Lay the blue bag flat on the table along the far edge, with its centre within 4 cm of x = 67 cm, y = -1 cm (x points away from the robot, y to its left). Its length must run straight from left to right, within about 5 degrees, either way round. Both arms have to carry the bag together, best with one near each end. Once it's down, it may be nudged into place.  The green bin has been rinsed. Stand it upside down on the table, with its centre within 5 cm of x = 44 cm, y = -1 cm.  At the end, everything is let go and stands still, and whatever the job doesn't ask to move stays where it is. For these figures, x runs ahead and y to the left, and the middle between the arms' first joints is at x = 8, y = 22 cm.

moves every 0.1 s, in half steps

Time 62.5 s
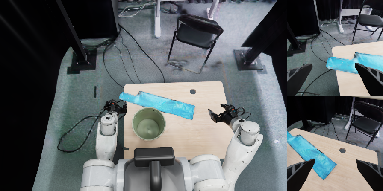C567 R605757337468561573592500540080e587742227 L456787359513558580599498486080e448749229

R489504496498496500500 L503500495500508500500
R478510492496492501500 L506500491498514502500
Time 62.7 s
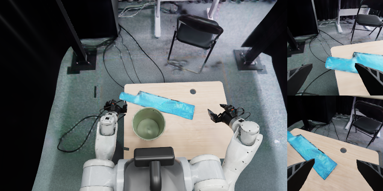C567 R604758337467561572591501542080e587742226 L457787359515559580598498482080e446748229

R460520485494486499500 L509502484497526507500
R449526481492480500500e521480473 L516502478497536507500
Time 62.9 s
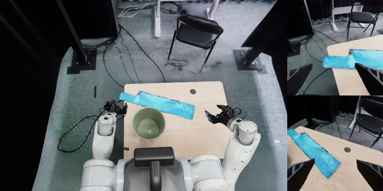C567 R599760336462563568588502547080e588741225 L459787357523560577596500471080e440747229

R438532475490476500500e529474472 L515504473497542507500
R435538470487474498500 L519506470495546507500
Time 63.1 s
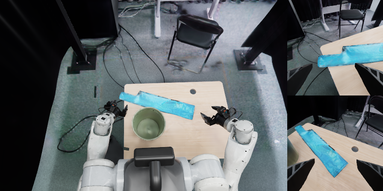C567 R594762334458564564585504552080e590739223 L460787355532560573592501460080e434745229

R431538471487474498488 L516510468496546509487
R429536471487474498488 L517508470496548511487
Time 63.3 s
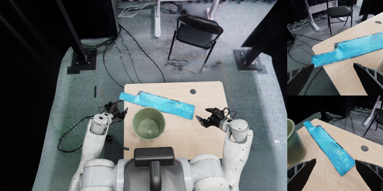C567 R585767330451568555578507562072e592738222 L463788350544563563580503441071e424741232

R430536473488474500479e531478492 L517510470496548509479
R430538473490474500484e536476497 L515508473496546509485
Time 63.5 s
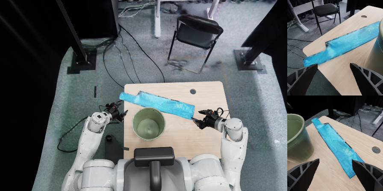C567 R577771328446569548572510568058e595736221 L466789347553566554568504427058e418738235

R435544470487472498476 L515512473496546509477
R433542470487472498483 L515512473498548509483
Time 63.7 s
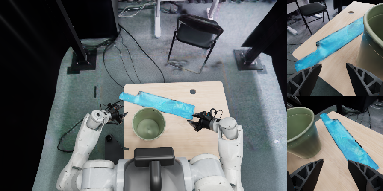C567 R569776324441571539565513575043e597734222 L468790343560568542554505416042e414735239

R434540474489474498474 L513514473496548509475
R432540477490474500482 L515514473496546509482
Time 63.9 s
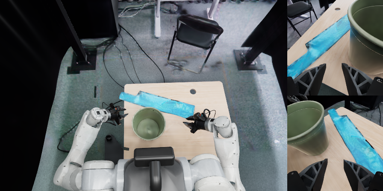C567 R564779322439573532560515579030e598734223 L469791341564570533542504409030e411733243

R433542479490474500477e527492531 L515514475498546509477
R435542480490474500484e526492538 L515516475496548509485
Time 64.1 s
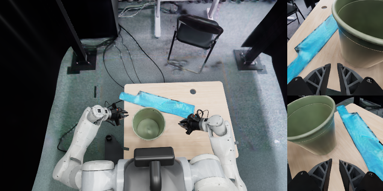C567 R554785318435573521550520584009e601734227 L472793336567572517521504402008e410732249

R437544478489474498487 L515516475496548509488
R435544480492474500500 L518514476498546509500
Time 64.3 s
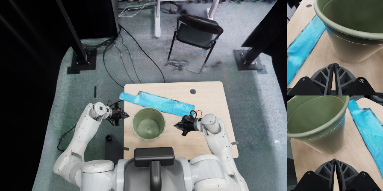C567 R547790315434574511541524588000e602734231 L473795333566575504503503400000e411731255

R440538483492476502500 L516514478497542507500
R449534488492480500500 L515514483497536507500
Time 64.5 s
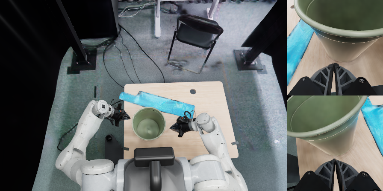C567 R541794313433574503534527590000e601735235 L475797330564576493488501401000e412731260

R460524494496484499500e506502540 L512512487499528504500
R467518496498488500500e507498533 L510508490498522502500e499484535
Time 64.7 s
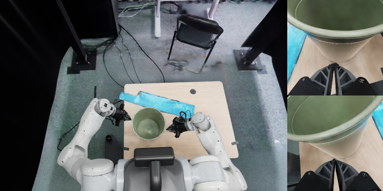C567 R537797311433574498529529591000e601736239 L477798329563577487478501402000e413731263

R484512499498492498500 L505506493498514502500e489478529
R490506502 L497504496501510504500
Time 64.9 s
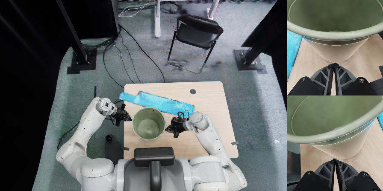C567 R535798311433574496527529592000e602736240 L477798328562577484474500403000e412729265

R496502503
hold
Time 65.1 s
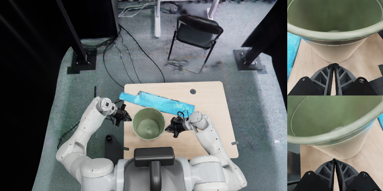C567 R535798311433574496527529592000e601736241 L477798328561578483472500404000e412729266

hold
hold
R489502504 L512502498
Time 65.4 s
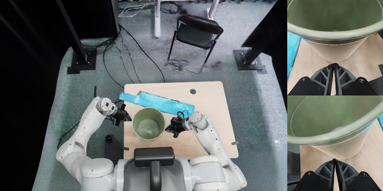C567 R535798311433574496527529592000e601736241 L477798328561578483472500404000e412729266

R477504507500498502500 L523504493498498500500
R471502510 L533502490
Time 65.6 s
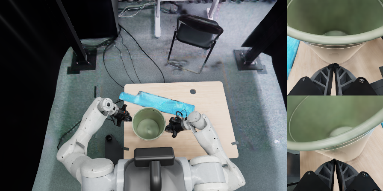C567 R532799312433574495526530592000e600737242 L479799327560578483473499404000e413729266

R472502512 L532504488
R472500512 L533502490e498492509
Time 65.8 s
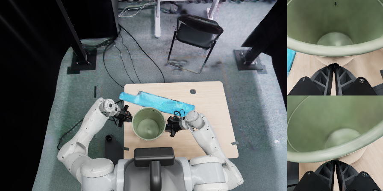C567 R529799313433574495526530592000e599738243 L482799326560578483474499404000e413729266

R473498509 L531500492e494490511
R475496509e497502515 L525498493
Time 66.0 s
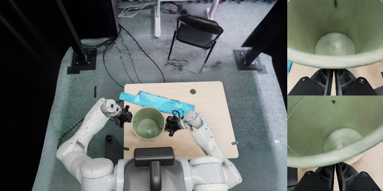C567 R529800313434575495527530592000e598739244 L483800326560579483474499403000e412728267

R471494506e497502515 L535494489
R476484503505498503500 L536484485503504493500
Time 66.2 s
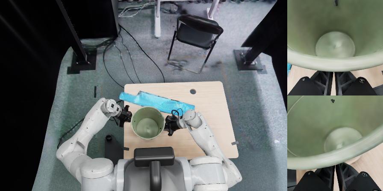C567 R528801315435576496528529592000e598739245 L482800327558580485476500403000e412728267

R478474500511498502500 L537476482508506490500
R480464494520496500500 L539468480518506486500
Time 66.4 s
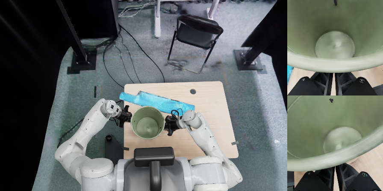C567 R528799315437578500529524593000e599738244 L482799327558581489476505403000e410727265

R482458491528496499500 L541462482525506483500
R485458485534494497500 L546460475531508482500
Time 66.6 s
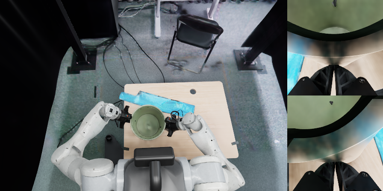C567 R528795316439579509529512595000e600737239 L484796327561579498475516404000e407726261

R492462481540494494500 L544462473537506482500
R499470474540494494500 L547466468539506480500
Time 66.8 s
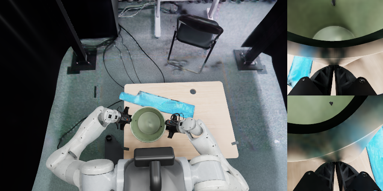C567 R529793316442579518529499596000e602735235 L484794327563577507476528407000e404724256

R500476469538494495500 L550472464539506480500
R502486467537494493500 L552478461537506482500
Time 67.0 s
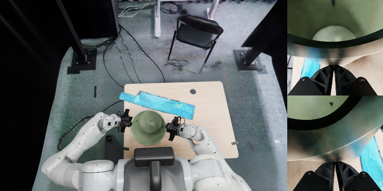C567 R531791315445577533528479594000e604730226 L487792326566572521477547415000e401722249

R504490467537494493500 L553482459537506482500
R505496464538494495500 L555488461537506481500
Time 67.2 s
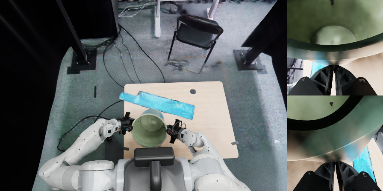C567 R533790314448573544526464590000e605726219 L489791325569565532479560423000e400721245

R507502464538494495500 L555494459537506481500
R505510462535494493500 L555500457537506481500
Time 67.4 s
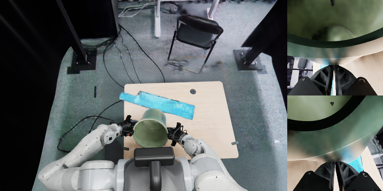C567 R535790313450569553524452585000e605722214 L491791324571559539481570431000e400721242

R504514467535494493500 L553506457537506481500
R504524467536494495500 L551516459535504481500
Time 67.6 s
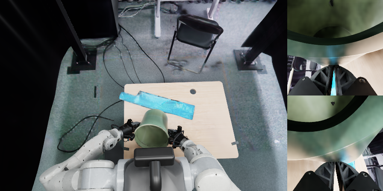C567 R538792311453561564519436574000e605719209 L494793322574546550484583446000e402724238

R502528469536496495500 L550520462535504483500
R499532474536496495500 L546528463535506483500
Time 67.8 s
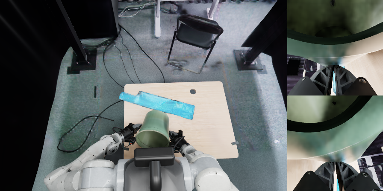C567 R540795309455552572516425564000e603718206 L496795321575535556487591460000e405727236

R496534480538496495500 L542532465535506483500
R489532486532496496500e461530489 L535536471530504486500
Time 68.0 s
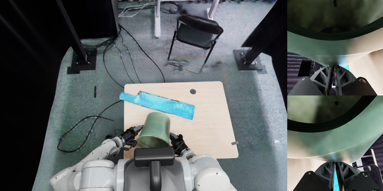C567 R542800307456544578512417554000e600720205 L498799319577524559491596473000e410732235

R484526493528496499500 L530534476524504489500
R482516500521498502500 L527526482517506491500
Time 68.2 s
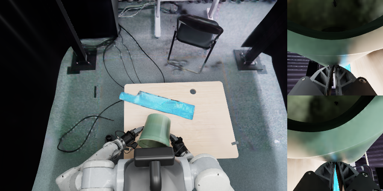C567 R542802307457539581510412547000e597722204 L498801318577518561493598480000e414735235

R480514500515498501500 L525520483511506494500
R478506500511496502500 L524510485507504495500
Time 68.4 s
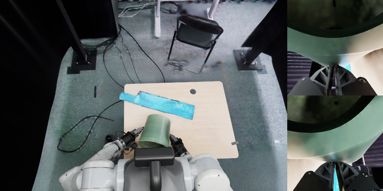C567 R542805307458535584509410542000e595725205 L498804318578513562494599485000e417737237

R478504500507496505500 L526508485505504495500
R480496500503496506500 L526502485503506495500
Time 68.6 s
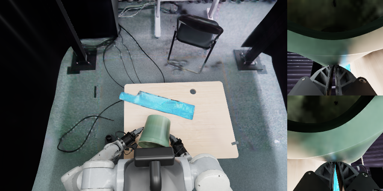C567 R542806307458534584509409541000e594726206 L498805318577512562495599487000e418738237

R480492500501496504500 L526498485499506496500
R478488500501496506500 L526492485499506496500
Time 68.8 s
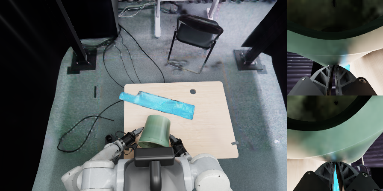C567 R542807307458534584509409541000e594726206 L498806318577512562494599487000e418739237

R480488500503496506500 L526492485499506494500
R480488500503496506500 L526492485499506494500
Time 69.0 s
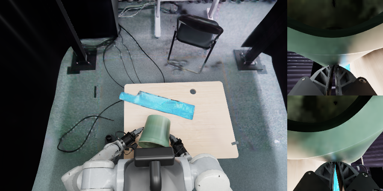C567 R543806307458533584509409541000e594726206 L498806318578512562495599487000e418739237

R477490498501496504500 L526492485499504496500
R477490498501496504500 L526492485499504496500
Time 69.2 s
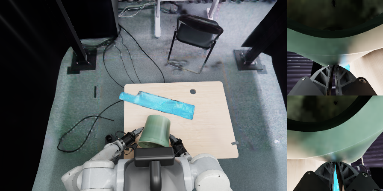C567 R542806307458534584509409541000e594726206 L498806318577512562494599487000e418739237

R479488498501496506500 L526492485499506494500
R479488498501496506500 L526492485499506494500
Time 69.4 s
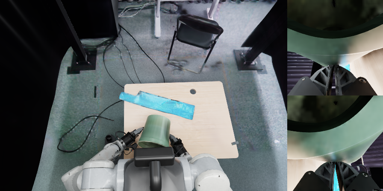C567 R542806307458534584509409541000e594726206 L498806318578512562495599487000e418739237

R479488498501496504500 L526492485499506496500
R479490498501496504500 L526492485499504496500
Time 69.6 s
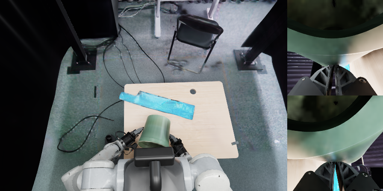C567 R542806307458534584509409541000e594726206 L498806318577512562494599487000e418739237

R480488500501496506500 L526492485499504496500
R479488498501496506500 L526492485499506494500
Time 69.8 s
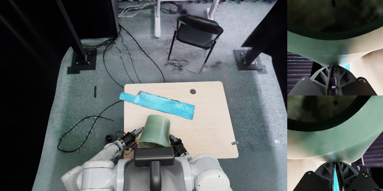C567 R542806307458534584509409541000e594726206 L498806318577512562494599487000e418739237

R479488498503496506500 L526490485499506494500
R479488498503496504500 L526492485499506494500
